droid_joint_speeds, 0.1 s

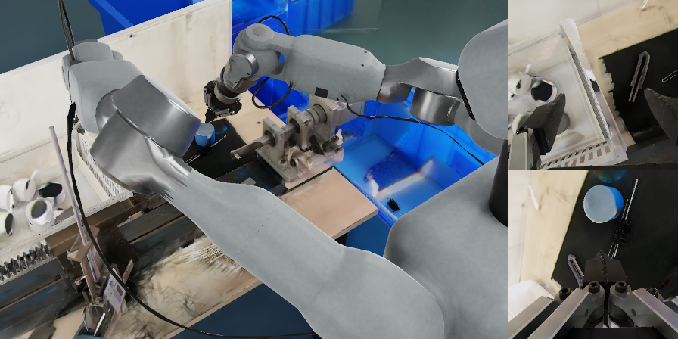R joints 11 79 -35 55 149 17 69, 740 3 118, 43 17 -88, -81 -36 -47, 0. L joints -59 -66 121 -61 -130 38 7, 750 248 214, 47 -11 -88, -32 -95 -5, 74. Camera -205 541 1077, 56 -40 -72, -58 -81 0

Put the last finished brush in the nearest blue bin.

[-0.01, 0.04, 0.00, -0.22, 0.03, -0.02, 0.00, 0.80, 0.00, 0.00, 0.00, 0.00, 0.00, 0.00, 0.00, 0.25]
